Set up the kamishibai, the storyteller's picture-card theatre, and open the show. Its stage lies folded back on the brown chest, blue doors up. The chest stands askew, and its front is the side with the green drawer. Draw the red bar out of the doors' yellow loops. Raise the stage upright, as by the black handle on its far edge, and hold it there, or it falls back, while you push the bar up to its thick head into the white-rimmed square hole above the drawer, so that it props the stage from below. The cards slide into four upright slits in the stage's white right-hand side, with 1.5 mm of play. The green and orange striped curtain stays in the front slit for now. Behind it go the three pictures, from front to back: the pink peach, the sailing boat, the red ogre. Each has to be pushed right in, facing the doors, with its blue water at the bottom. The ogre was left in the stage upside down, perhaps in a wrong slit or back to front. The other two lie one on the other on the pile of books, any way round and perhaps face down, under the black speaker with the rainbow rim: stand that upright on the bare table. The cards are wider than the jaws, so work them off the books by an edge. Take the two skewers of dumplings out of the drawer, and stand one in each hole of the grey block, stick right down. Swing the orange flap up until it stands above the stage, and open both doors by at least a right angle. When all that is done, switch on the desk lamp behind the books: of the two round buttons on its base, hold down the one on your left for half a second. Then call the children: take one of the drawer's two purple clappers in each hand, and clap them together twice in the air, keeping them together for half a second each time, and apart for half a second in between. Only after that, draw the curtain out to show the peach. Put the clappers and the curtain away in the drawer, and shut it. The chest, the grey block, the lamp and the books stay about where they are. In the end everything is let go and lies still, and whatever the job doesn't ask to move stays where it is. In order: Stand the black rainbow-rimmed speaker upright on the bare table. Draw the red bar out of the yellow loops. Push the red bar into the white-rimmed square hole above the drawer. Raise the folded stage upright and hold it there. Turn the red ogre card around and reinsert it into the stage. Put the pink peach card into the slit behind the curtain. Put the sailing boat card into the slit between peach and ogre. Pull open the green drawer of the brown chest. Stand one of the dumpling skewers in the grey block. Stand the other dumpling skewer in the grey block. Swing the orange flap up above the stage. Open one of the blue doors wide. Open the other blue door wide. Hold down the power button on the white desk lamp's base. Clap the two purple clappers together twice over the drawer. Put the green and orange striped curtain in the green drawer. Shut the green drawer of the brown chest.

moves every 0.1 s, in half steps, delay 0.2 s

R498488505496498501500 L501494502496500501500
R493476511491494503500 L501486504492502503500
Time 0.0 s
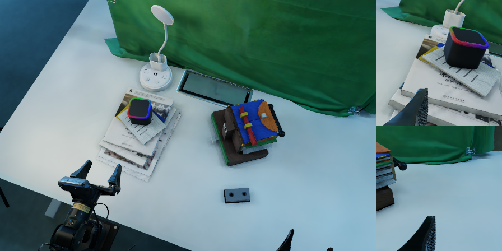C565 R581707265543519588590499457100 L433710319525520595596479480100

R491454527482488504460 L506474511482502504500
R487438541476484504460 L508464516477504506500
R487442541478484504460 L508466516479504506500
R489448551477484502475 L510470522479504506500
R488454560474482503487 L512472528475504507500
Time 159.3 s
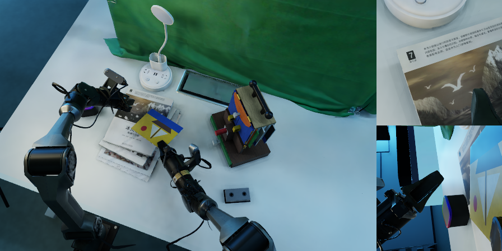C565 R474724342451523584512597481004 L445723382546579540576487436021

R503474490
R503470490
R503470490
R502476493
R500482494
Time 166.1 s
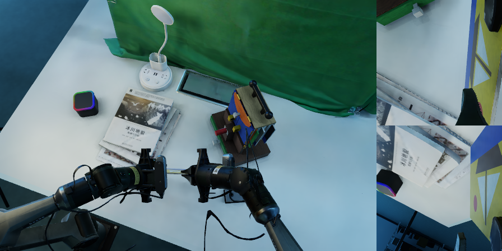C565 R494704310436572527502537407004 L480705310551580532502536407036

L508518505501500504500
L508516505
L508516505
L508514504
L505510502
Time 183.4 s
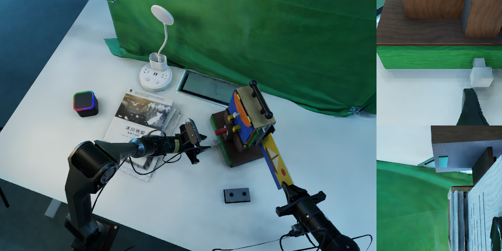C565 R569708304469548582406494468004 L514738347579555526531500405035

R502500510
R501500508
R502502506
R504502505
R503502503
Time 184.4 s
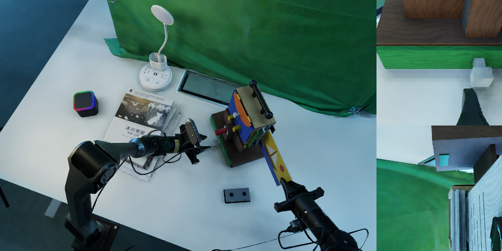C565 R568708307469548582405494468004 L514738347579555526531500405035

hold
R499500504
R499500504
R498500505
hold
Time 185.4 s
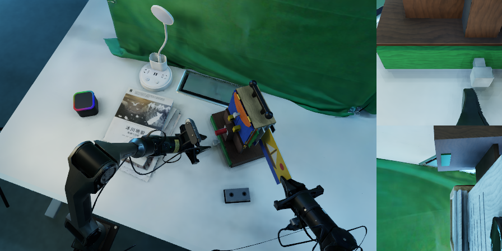C565 R568708308470549582405494468004 L514738347579555526531500405035

R491498499
R494498500
R498498501
R498498501
R501498502
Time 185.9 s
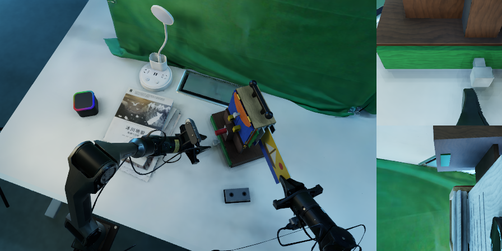C565 R568708309470549582405495468004 L514738347579555526531500405035

R499500504
R498502505
R496504508
R497504510
R496502512498498501498
R497498514497498499498
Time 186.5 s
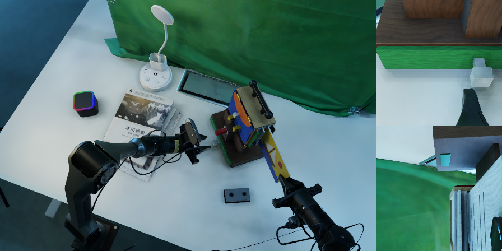C565 R567708310470549582405494468004 L514738347579555526531500405035

R496498512
R495496510495500498498
R494496513493500498498
R494494513493500498498
R494494513493500498498
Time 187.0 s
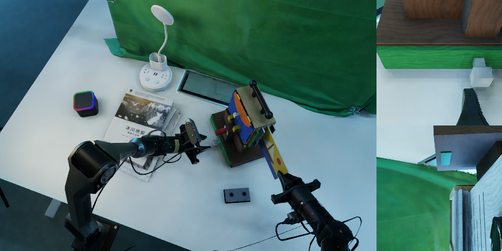C565 R567708313470550581406495468004 L514738347579555526531500405035

R496494512493500498498
R496494512493500498498
R496492512493500498498
R496492512493500498498
R497494510493500498498
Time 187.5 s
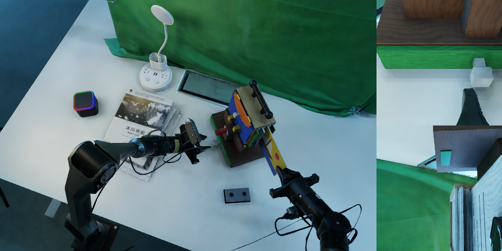C565 R566706316470553579406495468004 L514738347579555526531500405035

R495496510
R496498512
R495500515
R495500515
R495500515
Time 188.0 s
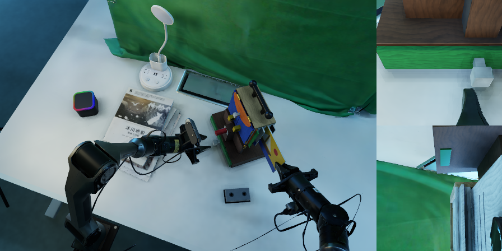C565 R565705318470556578406494468004 L514738347579555526531500405035

R495500515
R495500517
R493500517
R493500515
R495500515
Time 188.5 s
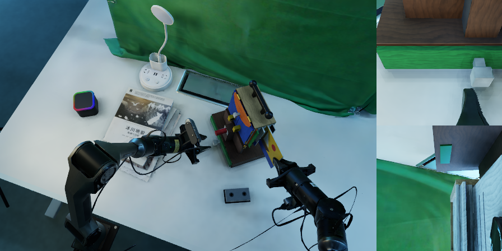C565 R564705322470556577406494468004 L514738347579555526531500405035

R495500515
R495500515
R495500515
R495500515
R495500517
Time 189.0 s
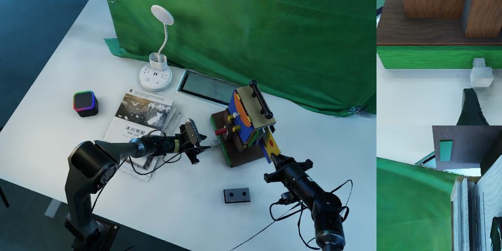C565 R562705325470556577406494468004 L514738347579555526531500405035

R495500515
R495500515
R495500515
R495500515
R495500515
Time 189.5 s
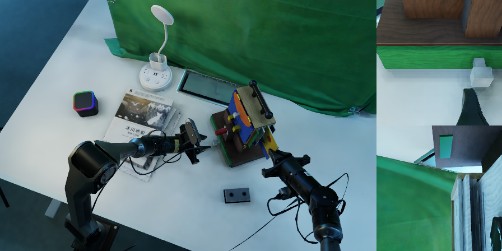C565 R561705329470556577406494468004 L514738347579555526531500405035

R495498515
R495498515
R495500515
R495500515
R495500515502500499498
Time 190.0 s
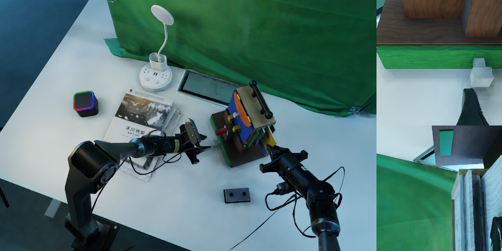C565 R560705332470556577406494468004 L514738347579555526531500405035

R495498517
R493498517
R493496517
R493496517
R493496517
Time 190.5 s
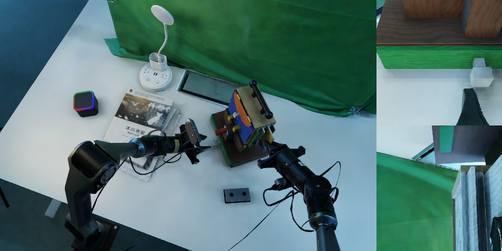C565 R559706336470556577406494468004 L514738347579555526531500405035

R493498517
R493498515
R495498515
R494496513
R496496512
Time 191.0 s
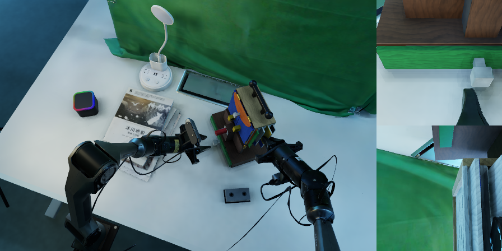C565 R558706339470555578406494468004 L514738347579555526531500405035

R495498510
R493498511
R494498513
R495498508
R500500500
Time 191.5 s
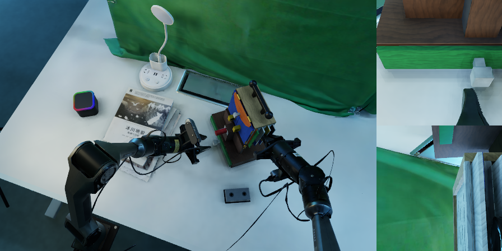C565 R557705342470555578406494468004 L514738347579555526531500405035

hold
R499500498
hold
L510506503
L517514507502500499500
R502500499500502500514 L532524512
R501500497500500500509 L546528515503500497500
R507500483500500500505 L550526514
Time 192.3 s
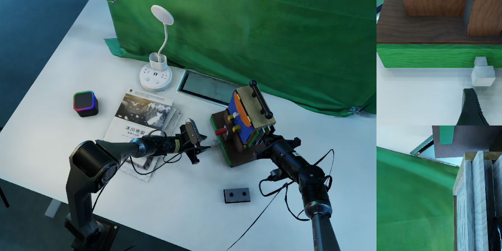C565 R557705342470556578406494468005 L515740348579556526532500405035

R512502468 L547522513
R517500447499500498500 L538514510
R519498434501498496500 L528510507
R505488426503488486500 L518506504
R494482425508480476500 L513504502
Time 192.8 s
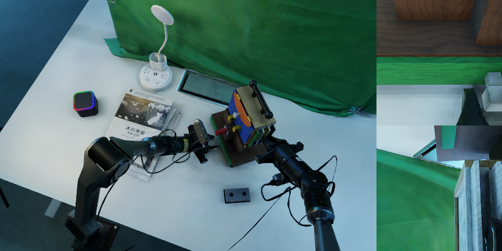C565 R559706338471556578405495468012 L522745350580554526531500405035

R486480426509474467500 L511502502
R484482425509470461500 L509502501
R485488423508470459500 L507502502
R487492422508470457500 L507502502
R489496421508472457500 L506502500500500500477
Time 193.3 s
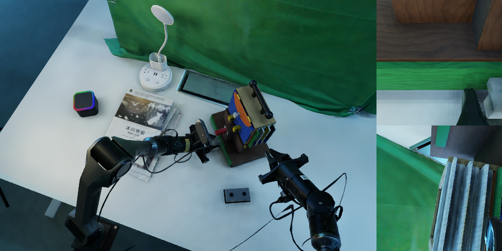C565 R558701324471556578411514457012 L523745350580554527531500405035

R489498423508472457500 L504502501500500500477
R492504424508472457500 L501502502500500500488
R492508424507470455500 L500500500500500500495
R495510432507470455500 L500500500500500500495
R499512439507472455500 L500500500500500500495
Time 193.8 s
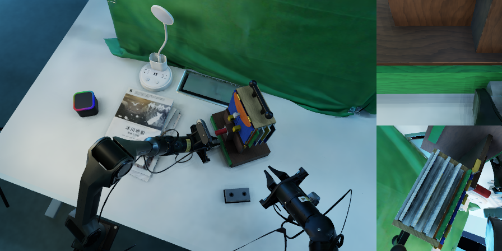C565 R555698310473558577428541444012 L524745350580554527531500405018

R502512446507474455500 L500502500500500500505
R503514450507474455500
R506514453506474453500
R505516456506472453500
R507516455505472454500
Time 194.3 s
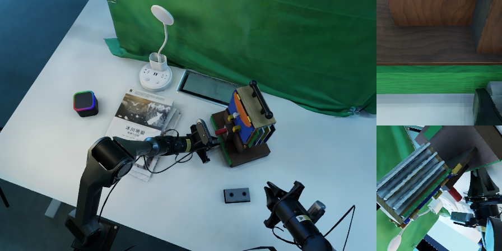C565 R554698299476560576453562437012 L524745350580554527531500405018

R508516457504472452500
R510518456504474452500
R512518457504474452500
R512520457504474452500
R510520458504474452500
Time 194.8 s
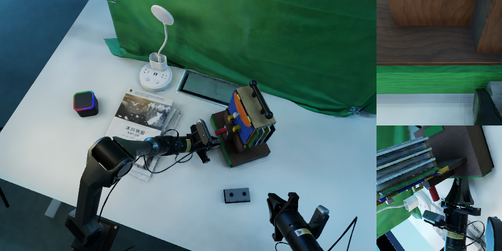C565 R555700292481562576485575435012 L524745350580554527531500405018

R513520459502476453500
R515520459501476451500
R515520460501476451500
R515520460501474451500
R516522462501474451500
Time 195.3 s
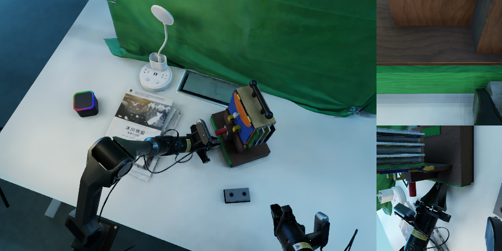C565 R557702284488564576518577439012 L524745350580554527531500405018

R516522462499474451500
R521522463499476449500
R521522465499478449500
R523522464499478449500
R524522466499478449500
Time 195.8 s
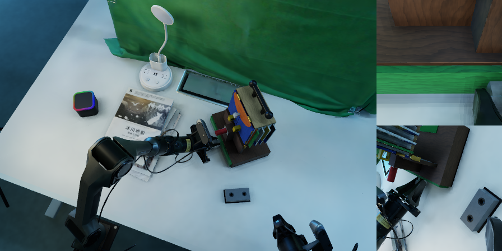C565 R560704278495564577551568447012 L524745350580554527531500405018

R522522467499478449500
R524522466497478450500
R526522467496480448500
R525522468496480448500
R520518478495486463500
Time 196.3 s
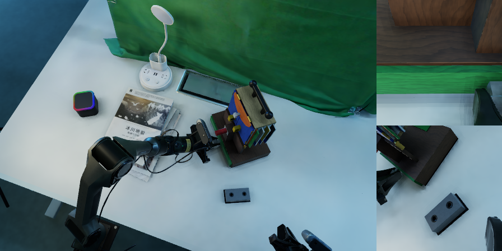C565 R563707272504563578577548458012 L524745350580554527531500405018

R519516481496488465500
R519514481495488468500
R519516481497488467500
R514514484496492476500
R514514484496492476500
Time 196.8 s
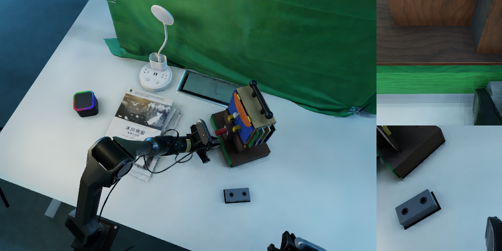C565 R567709268512562578589528465012 L524745350580554527531500405018

R514512486496492476500
R515514484494490472500
R515514484494490472500
R512512487497494480500
R508510493497496486500
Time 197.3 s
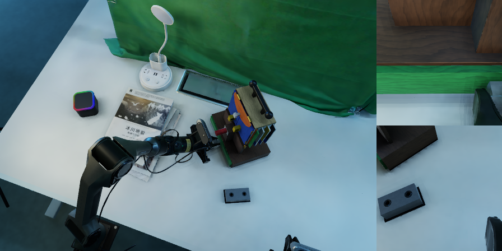C565 R569710266516560578594514469012 L524745350580554527531500405018

R507508495497498492500
R505506496498498494500
R505506496
R505506496
R505506496
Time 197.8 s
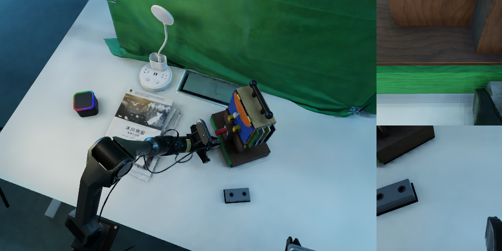C565 R569711265518560578596508472012 L524745350580554527531500405018

R504504499
hold
hold
hold
R503500497499498492500
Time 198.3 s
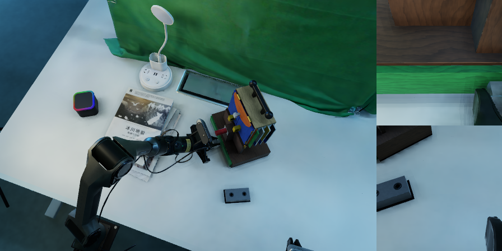C565 R570712264519561577596507472012 L524745350580554527531500405018

R508502493499494485500
R506502494497496486500
R505502496497496491500
hold
hold
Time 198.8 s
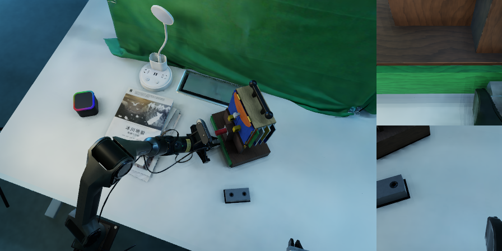C565 R571712264520559578596502473012 L524745350580554527531500405018

hold
L496502499
L493502498
L479502495
L467502491
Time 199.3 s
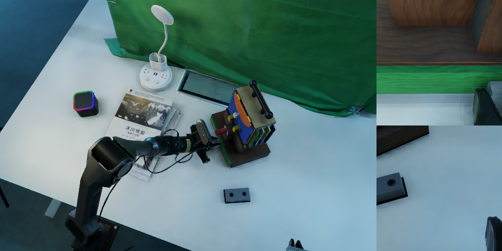C565 R571712263521560577597500474012 L524745350580554527531500405018

L448504485
L438504480
L430504476
L425506476
L424506477
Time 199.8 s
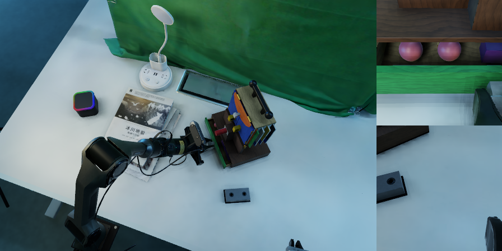C565 R571712263521560577597500474012 L518745348580554527531500405018

L425506474499500503500
L425506476
L430506476
L442506481
L450506484
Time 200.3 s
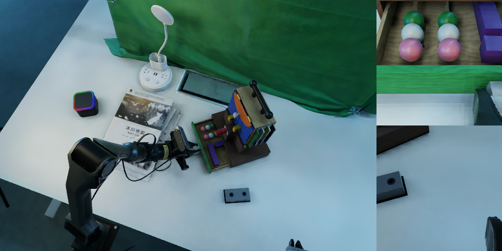C565 R571712263521560577597500474012 L505745344580553527532500405018

L455506487
L459506487
L462506490
L467506491
L472506493
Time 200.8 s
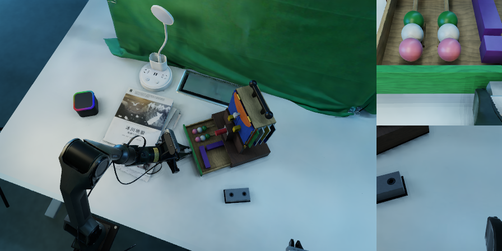C565 R571712263521560577597500474012 L498745341580553527532500405018

L472506493
L471506491
L471506491
L476506494
L481506494
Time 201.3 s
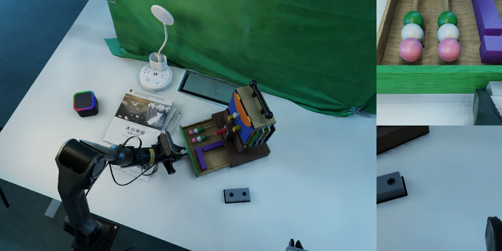C565 R571712263521560577597500474012 L495745340580553527531500405018

L483506495
L483506495
L484506497
L486506497
L489506498
L491506499
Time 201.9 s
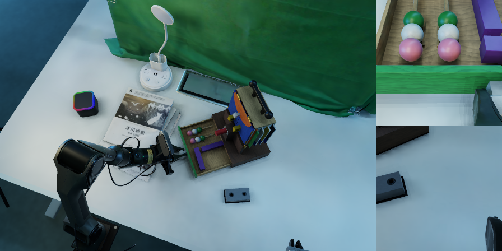C565 R571712263521560577597500474012 L493745340581553527531500405018

L493506498
L496504499
L497504499
L497504499
L498504501
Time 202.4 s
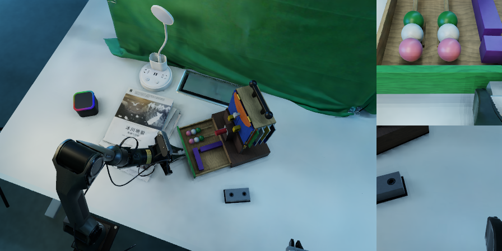C565 R571712263521560577597500474012 L492745339581553526531500405018

L497504499
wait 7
L497500499501500502514
L497500499501500502512
L490486497502500499507
L489464498506502494500
L473448501511496502500
L463438505518492508500
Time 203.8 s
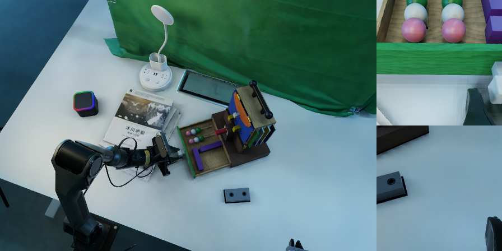C565 R571712263521560577597500474012 L489747339577558527533501406029

L453430511523484517500
L443428514526478520500
L439432526527472522500
L440436534526470520500
L448448551523470522500
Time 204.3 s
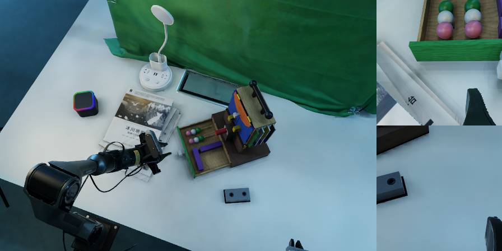C565 R571712263521560577597500474012 L478736341566562542540518410029

L455460563519470523500
L475470554514480514500
L483472553507482514500
L485474552502480516500
L490482542492484518500
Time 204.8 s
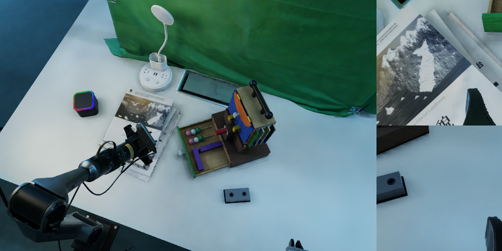C565 R571712263521560577597500474012 L465731350543567561552537423029

L499494526483488519500
L522500501474500509500
L541498485467510503500
L575496479465520491500
L597492480465524485500
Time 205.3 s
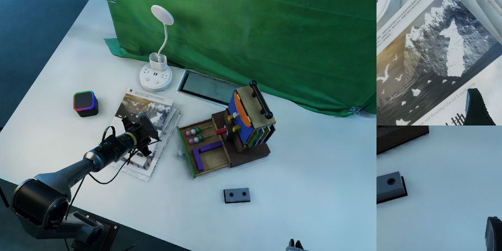C565 R571712263521560577597500474012 L462730355527578556553536424029

L604494501474524480500
L606498517481522477500
L601500527488520479500
L594500530493518479500
L583498530495516481500
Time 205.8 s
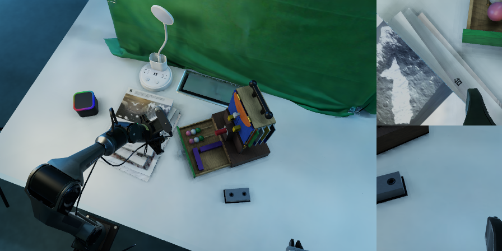C565 R571712263521560577597500474012 L477732353540586532543513411029

L571498525498512482500
L561496523501510485500
L552494520502508487500
L545492518500506489500
L540490515501504491500
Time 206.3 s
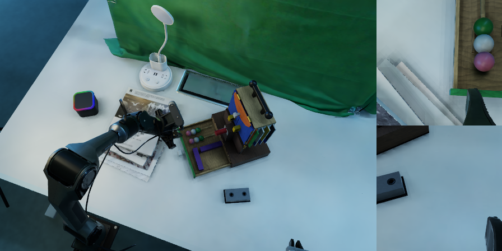C565 R571712263521560577597500474012 L489734357551583523536504407029

L536490512501504491500
L534492513503504490500
L534492513503504490500
L534490513504504492500
L530490513504502492500
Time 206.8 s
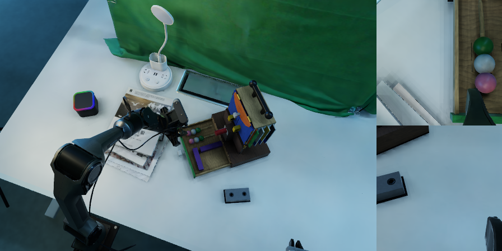C565 R571712263521560577597500474012 L494735359555581521533501406029

L525488510504502494500
L520488508502500495500
L518488508
L517488507
L517488507
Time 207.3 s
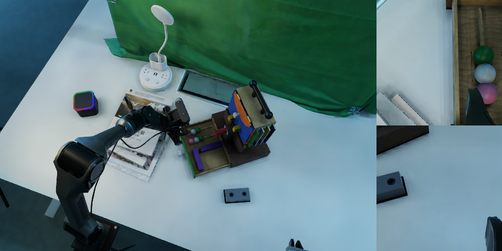C565 R571712263521560577597500474012 L496735359556580520532501405029

L515490505
L510494505
L505498502
hold
hold
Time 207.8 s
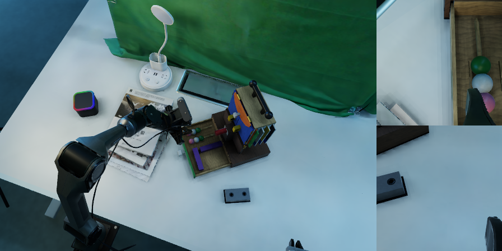C565 R571712263521560577597500474012 L498734360558579520531501405029

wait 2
L501508502
L503518503
L509532501502498499500
L511542500503498501500
L506536498
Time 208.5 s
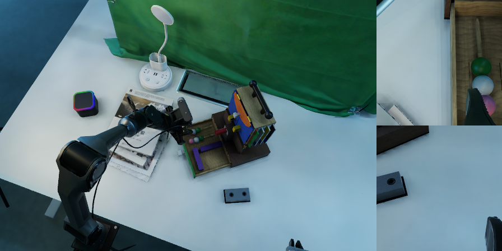C565 R571712263521560577597500474012 L499735360558579520533500405029

L503530497
L501526497501498502500
L501526497
L499528498
L497520497
